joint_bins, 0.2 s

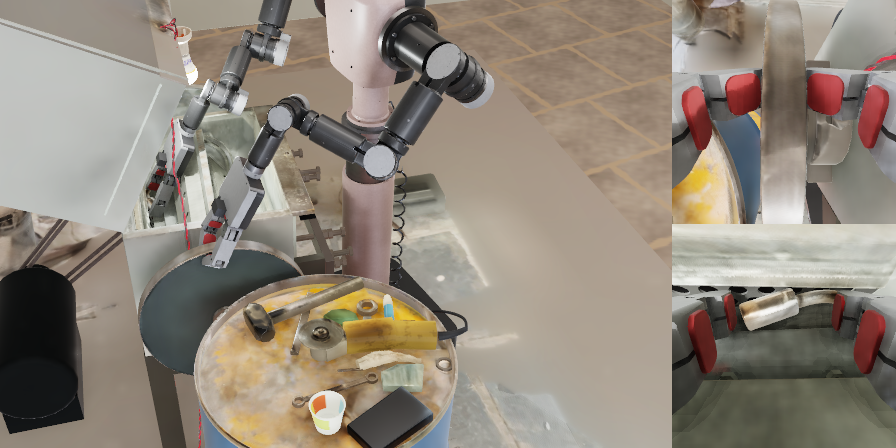R joints -61 106 -144 44 -14 -68 -107, 586 -286 -114, 43 -18 -88, -28 -96 6, 106. L joints -134 -83 139 -86 -21 86 -37, 619 279 82, 46 -12 -88, -24 -97 0, 12. Torso joints 148. Base. Head -10 60. Camera 1078 1781 1378, -38 -70 -61, -88 48 0

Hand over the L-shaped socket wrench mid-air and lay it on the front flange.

127 127 128 130 128 127 127 255 128 128 128 128 128 128 128 26 128 128 128 128 128 128
